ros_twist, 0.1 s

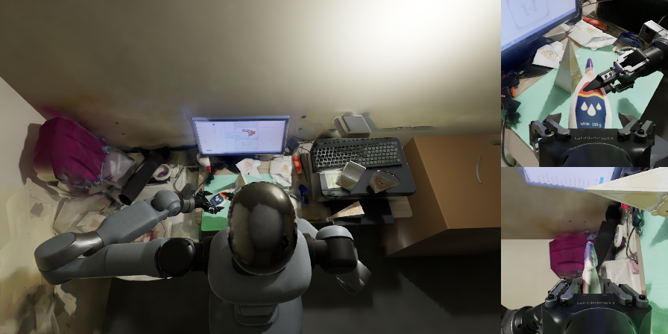R 341 130 227, 37 93 -6, -2 -5 -100, 28. L 315 161 225, 32 -56 -76, -80 -60 11, 91. Camera -149 26 1406, 47 -2 -88, -4 -100 0

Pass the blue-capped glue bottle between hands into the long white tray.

right_twist: {linear: {x: 0.000, y: 0.000, z: 0.000}, angular: {x: 0.00, y: 0.00, z: 0.00}}
right_gripper: {position: 0.012}
left_twist: {linear: {x: 0.002, y: 0.004, z: 0.002}, angular: {x: 0.00, y: 0.00, z: 0.00}}
left_gripper: {position: 0.088}
